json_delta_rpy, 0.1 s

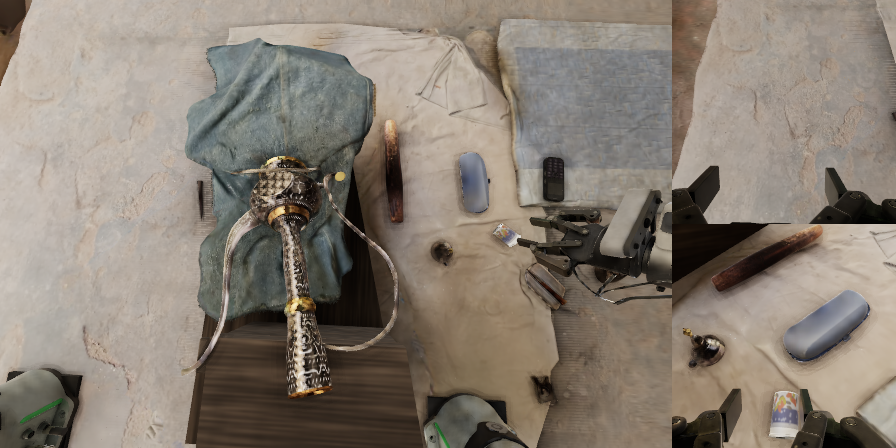R 416 -581 102, 34 54 -77, 82 -57 -4, 52. L 345 528 381, 46 -1 -89, 0 -100 1, 88. Camera 297 -196 685, 20 3 -98, 5 -100 -2

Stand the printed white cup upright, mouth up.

{"right": {"position": {"x": 0.4, "y": -0.7, "z": -2.9}, "rotation": {"roll": -0.3, "pitch": 0.1, "yaw": -0.5}}}
